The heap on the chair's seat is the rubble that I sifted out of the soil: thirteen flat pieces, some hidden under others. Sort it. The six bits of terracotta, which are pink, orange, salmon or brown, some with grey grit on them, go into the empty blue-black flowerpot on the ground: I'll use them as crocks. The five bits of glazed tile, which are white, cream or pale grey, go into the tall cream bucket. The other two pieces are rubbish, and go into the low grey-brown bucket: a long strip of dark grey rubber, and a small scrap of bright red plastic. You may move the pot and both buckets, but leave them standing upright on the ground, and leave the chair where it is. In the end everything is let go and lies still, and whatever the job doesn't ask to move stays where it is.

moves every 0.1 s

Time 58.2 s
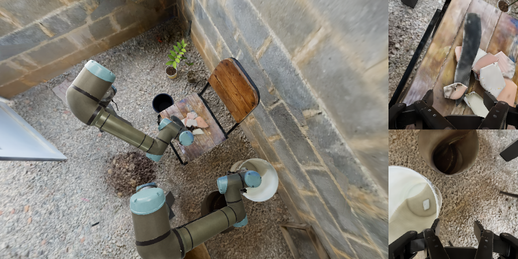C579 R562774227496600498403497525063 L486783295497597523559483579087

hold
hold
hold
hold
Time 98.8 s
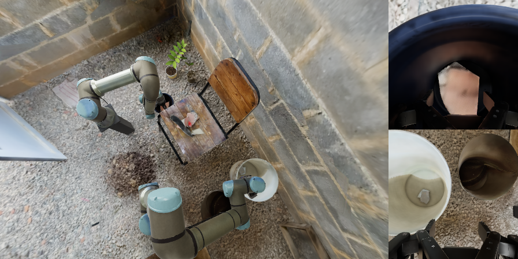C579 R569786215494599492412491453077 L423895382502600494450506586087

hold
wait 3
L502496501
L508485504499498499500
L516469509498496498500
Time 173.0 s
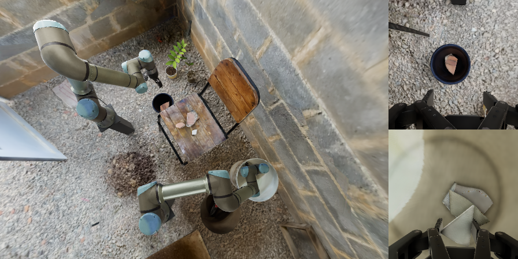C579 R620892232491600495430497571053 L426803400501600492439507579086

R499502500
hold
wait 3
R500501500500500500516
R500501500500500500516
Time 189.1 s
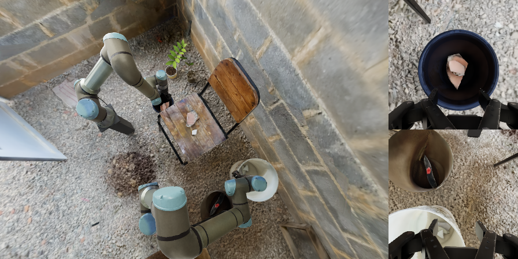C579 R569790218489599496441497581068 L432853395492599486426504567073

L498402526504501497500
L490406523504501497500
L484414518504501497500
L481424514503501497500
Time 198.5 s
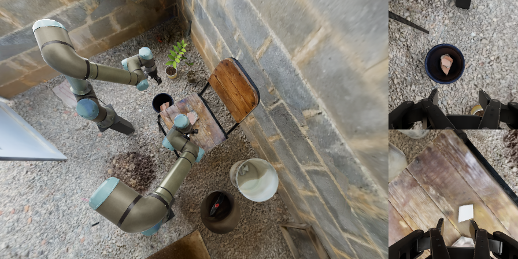C579 R490784299510599499402510517048 L423803405497600493428503569073

R496501498500500499500
R496501498
R496501498499500498500
R497501498
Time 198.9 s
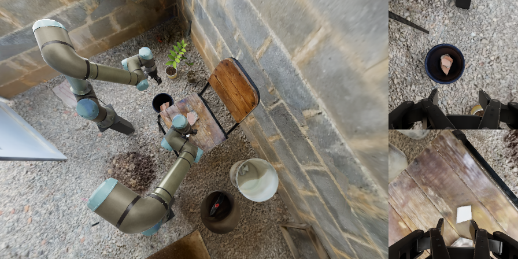C579 R488784298512599498402512517048 L423803405497600493428503569073

R497501499
R497501499
R496501499500500499500
R497501498
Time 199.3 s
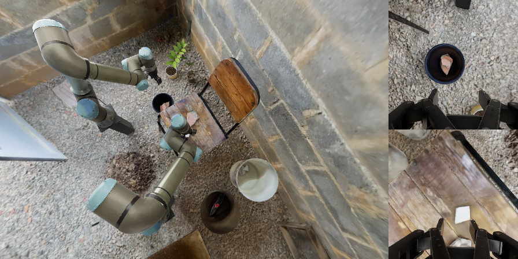C579 R487784298513599498402513517048 L423803405497600493428503569073

R497501498
R497501498
R497501498500501499500
R497501499
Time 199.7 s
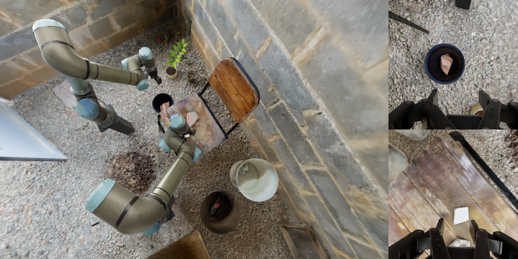C579 R487784298514599498403514518048 L423803405497600493428503569073

R497501499
R497501499499500499500
R497500498
R498500499
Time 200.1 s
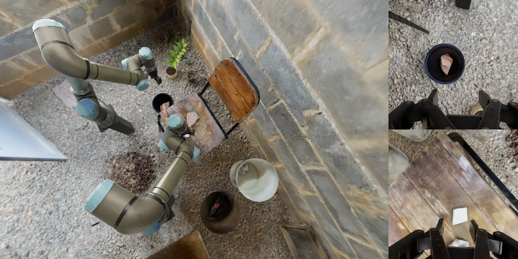C579 R486784298515599498403515518048 L423803405497600493428503569073

hold
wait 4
R499506499500500503500
R499510498501500506500
R499514497501499508500
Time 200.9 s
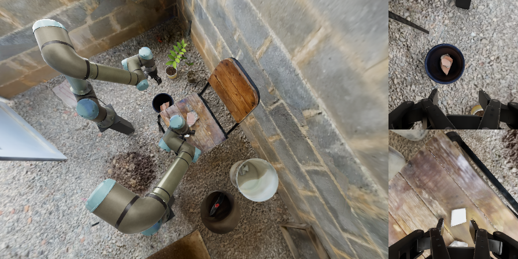C579 R485786297511599498402511518048 L423803405497600493428503569073

R499514497502499508500
R498514497501500508500
R499513497501500508500
R499514498500500505500
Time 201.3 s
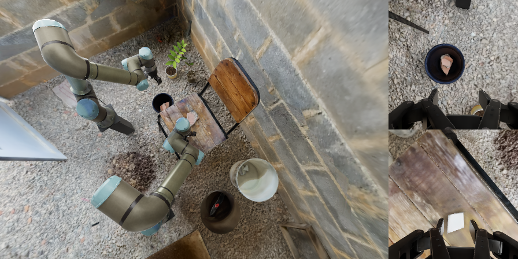C579 R485791296501600500402501518048 L423803405497600493428503569073

R501514500
R500513500
R500511499
R500507499
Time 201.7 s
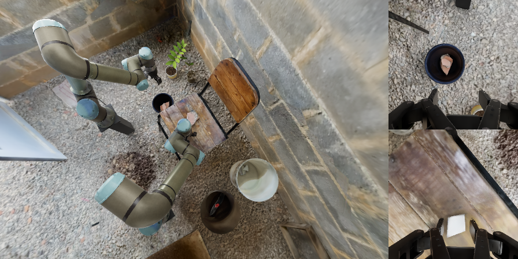C579 R485795296500600500402500518048 L423803405497600493428503569073

R500505499
R500503499500500500460
R500502499500500500460
R500501499500500500460
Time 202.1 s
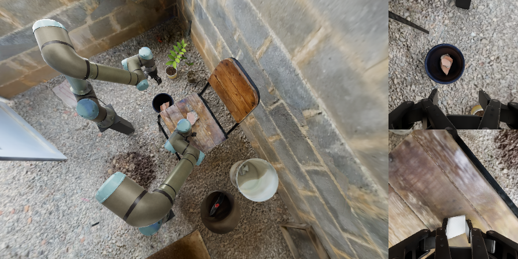C579 R485795296500600500402500518033 L423803405497600493428503569073

R500501499500500500467
R500501499500500500467
R500501500500500500467
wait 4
R500495499
R500490499
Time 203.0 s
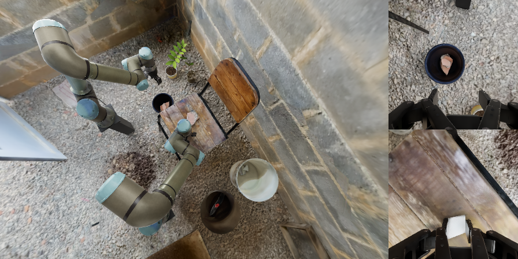C579 R484795296500600500402500518033 L423803405497600493428503569073

R500484500
R501483501
R501483501
R500483501
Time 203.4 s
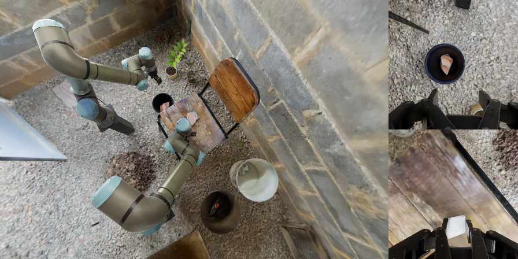C579 R484789296500600500402500518033 L423803405497600493428503569073

R501482501
R501482501
R501489501
R501495501
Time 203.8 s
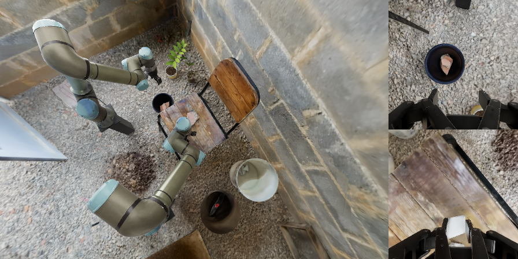C579 R484785296500600500402500518033 L423803405497600493428503569073

hold
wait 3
R508499500500501500490
R531500497500505500490
R563502490500510500490
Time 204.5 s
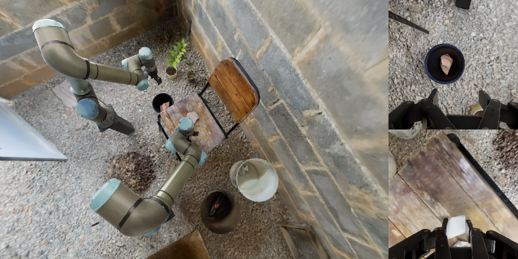C579 R492784296500600500402500521033 L423803405497600493428503569073

R594505479500514501490
R616506465500517501490
R632508449500520501490
R639510430500522501490
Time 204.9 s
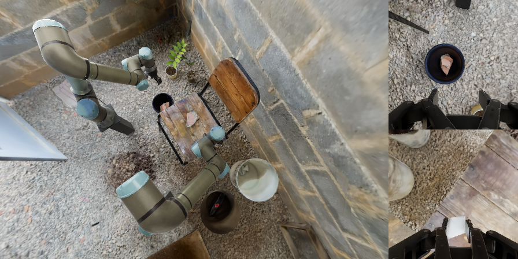C579 R535786281500600501410500543033 L423803405497600493428503569073

R588507450500514501490
R583507441500514501490
R586509427500516501490
R576508434500514501490
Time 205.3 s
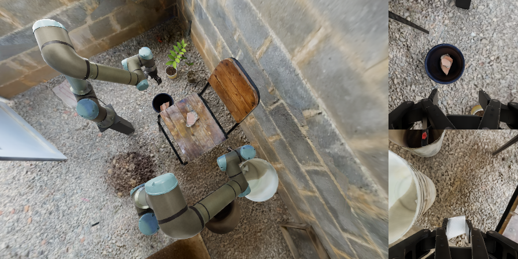C579 R569789257499600501420499560033 L423803405497600493428503569073

R560508436500512501490
R556507433500511501490
R564509420500513501490
R536506449500508501490
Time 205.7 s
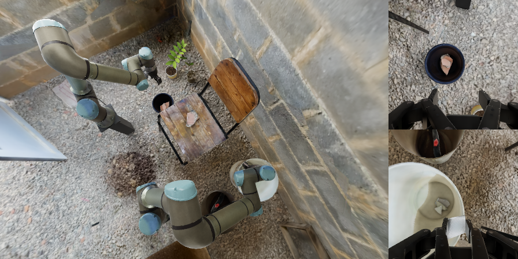C579 R590791233499600501430498571033 L423803405497600493428503569073

R514504478500504501490
R502502495
R500502500
hold
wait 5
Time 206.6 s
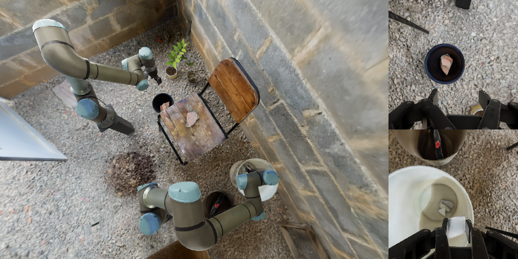C579 R592791229498600501431498572033 L423803405497600493428503569073

R503504501
R512514502
R525530503499499500490
R537548503
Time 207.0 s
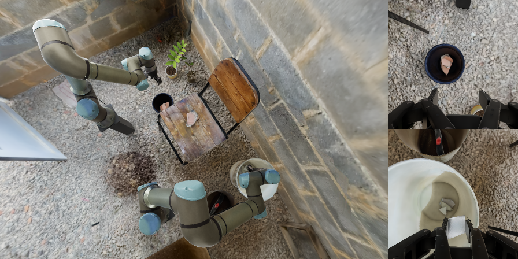C579 R598799230498600501431498572033 L423803405497600493428503569073

R543565503498498501490
R546580503498498502490
R544593503497497502490
R539603502497497502490
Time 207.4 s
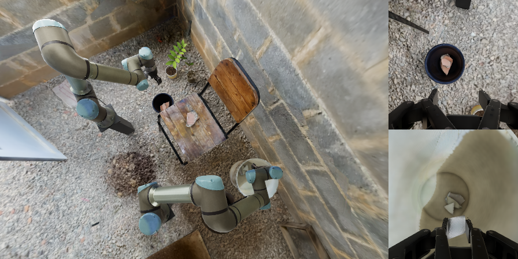C579 R614829231496600498429498571033 L423803405497600493428503569073

R531609500497497502490
R522610499497497502490
R513606498497497501490
R505597497497498501490
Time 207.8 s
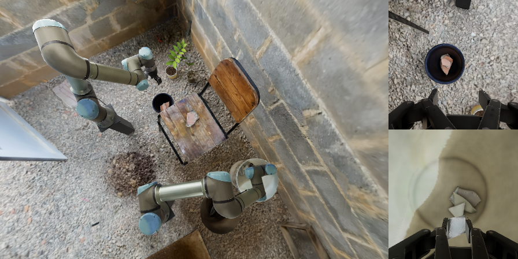C579 R622868230494600494427500568033 L423803405497600493428503569073

R500582497
R496563497499499501490
R496539498
R498517499
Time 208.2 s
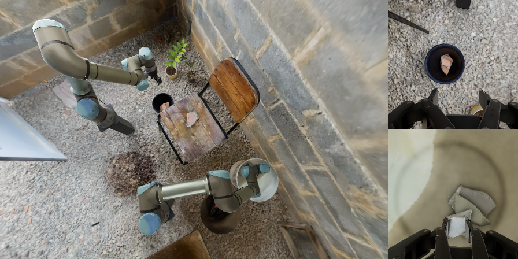C579 R621889230493599493426500567033 L423803405497600493428503569073

R500504499
hold
hold
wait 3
R500501501500499500517
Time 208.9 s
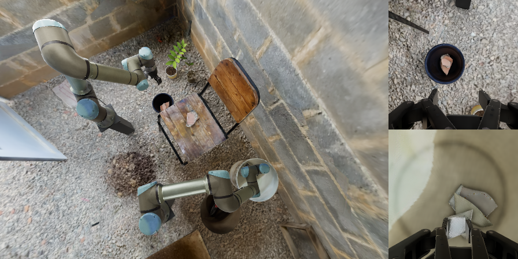C579 R621889229493599493426500567033 L423803405497600493428503569073

R500501501500499500517
R500500500500500500517
R499499500500500500512
hold
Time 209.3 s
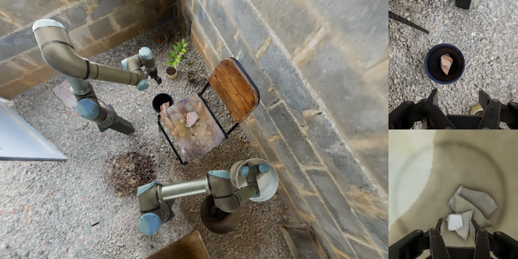C579 R621890229493599493426500567050 L423803405497600493428503569073

hold
R502498501
R501499501
R501499500
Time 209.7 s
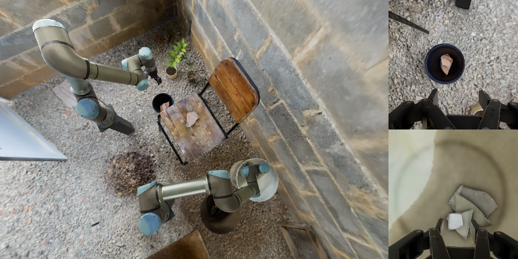C579 R621889230493599493426500567050 L423803405497600493428503569073

hold
hold
R501494500
R502478501
R503455503501501500500
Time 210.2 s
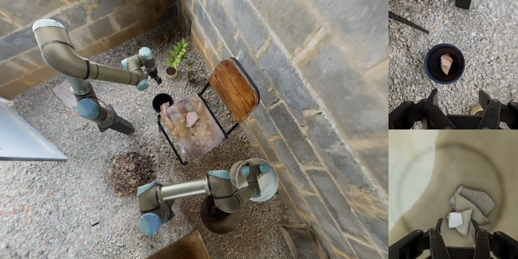C579 R621885230493599493426500567050 L423803405497600493428503569073

R502432504501502499500
R499414504502503498500
R493400503502502498500
R484393503503502498500
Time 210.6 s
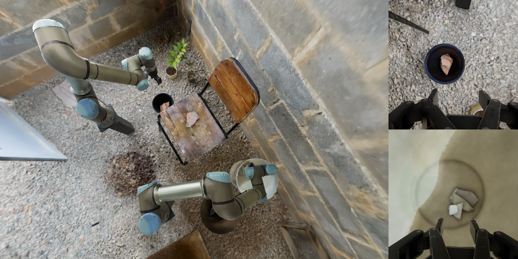C579 R620853231495600495427500569050 L423803405497600493428503569073

R475391501503502499500
R466393500503503498500
R460399498503503498500
R455410496503503498500
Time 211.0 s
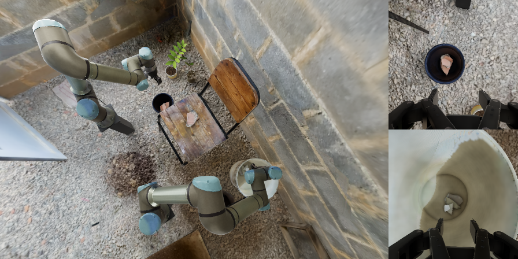C579 R608815231497600499430499571050 L423803405497600493428503569073

R454423496502502499500
R459439496502502499500
R467456497
R478474499
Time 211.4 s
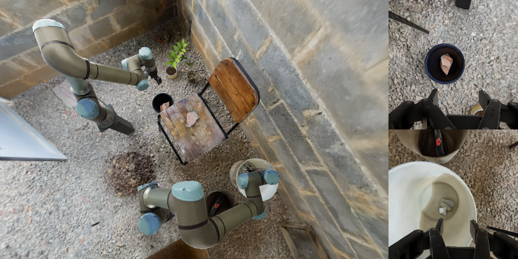C579 R593793230498600501431498572050 L423803405497600493428503569073

R490489499
R497498500
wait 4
L504498499
L516495494501498499500
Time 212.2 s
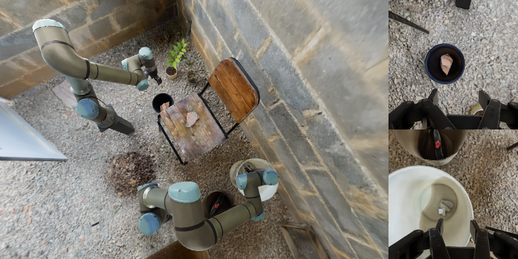C579 R592791229498600501431498572050 L424803405497600493427503569073

L533489487501496500500
L550484477502494500500
L563478468502492501500
L570474456503490500500
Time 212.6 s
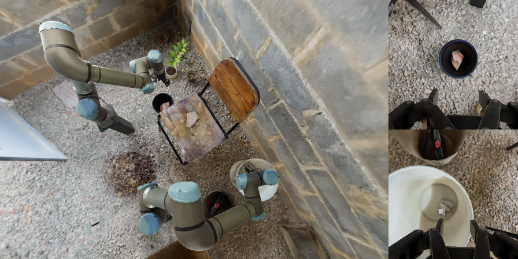C579 R592791229498600501431498572050 L442796396497600495422501563073

L575470447503489500500
L573467437503489500500
L571465430502489500500
L563464424502490500500
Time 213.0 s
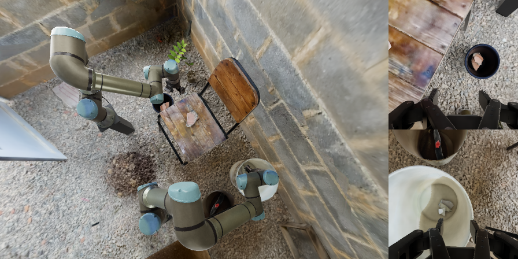C579 R592791229498600501431498572050 L469784372498600498414499551073

L555466424502490499500
L545468428502491499500
L535473437501492499500
L524479450501494499500
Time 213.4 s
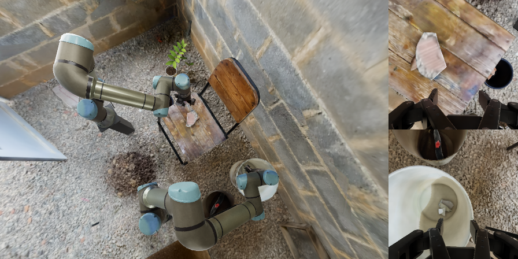C579 R592791229498600501431498572050 L485773347499600500409500541073

L514487469500496499500
L505494487
L502498497
hold
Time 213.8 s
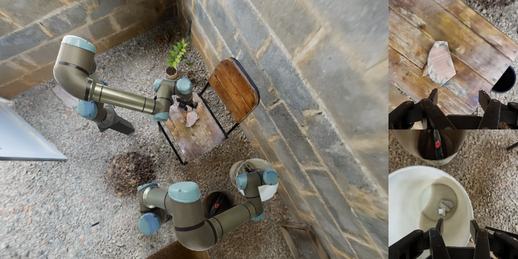C579 R592791229498600501431498572050 L487771341500600500408500539073

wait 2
L507516481500498501500
L517547446500493501500
L520560432500491500500
L511539456500494500500
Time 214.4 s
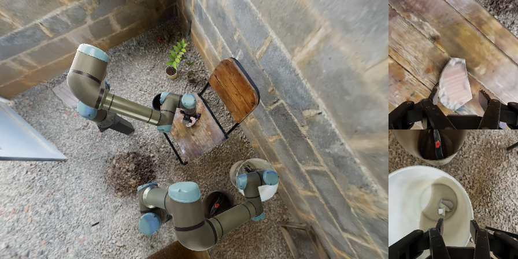C579 R592791229498600501431498572050 L492785325500600500405500532073

L502513488
hold
hold
hold
hold
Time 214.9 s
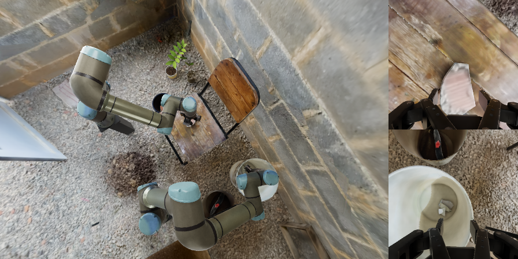C579 R592791229498600501431498572050 L493787323499600500405499531073

L499504498500500500513
L498509496500501500513
L497512494500502500512
L497513494
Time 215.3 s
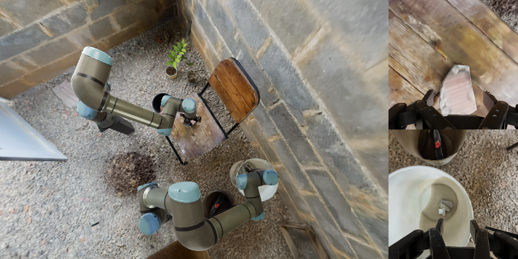C579 R592791229498600501431498572050 L492789322499600500405500533086

L497513494500502500500
L497513494500502500500
L498513496
L499514498
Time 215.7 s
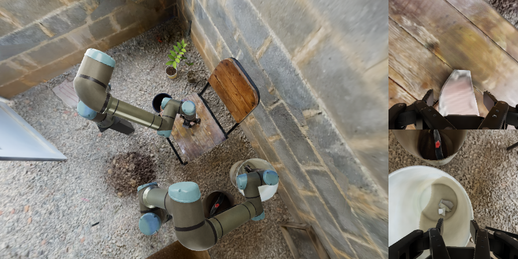C579 R592791229498600501431498572050 L492794320500600500406500534087

L499513499
L499511499
L499507499
L499505500
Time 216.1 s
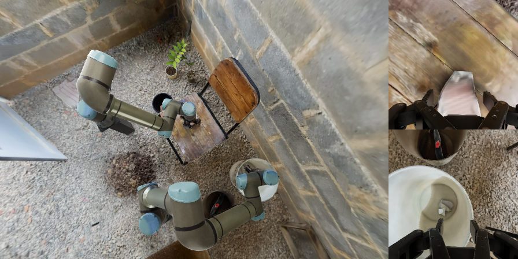C579 R592791229498600501431498572050 L492797320500600500406500534087

L499502500500500500468
L499501500500500500468
L499501500500500500470
L499501500500500500485
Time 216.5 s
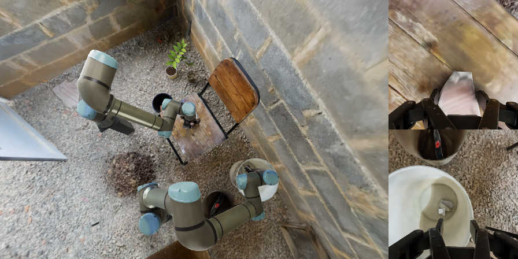C579 R592791229498600501431498572050 L492798320500600500406500534071

L499500500500500500485
L499500500500500500485
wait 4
L499495500
L499489500
L500484500
L501482499
L501482499
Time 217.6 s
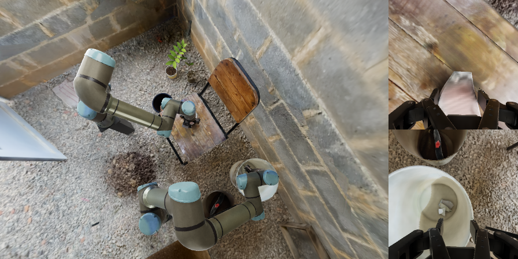C579 R592791229498600501431498572050 L491793320499600500406500534071

L501482499
L501483499
L501483499
L501488499
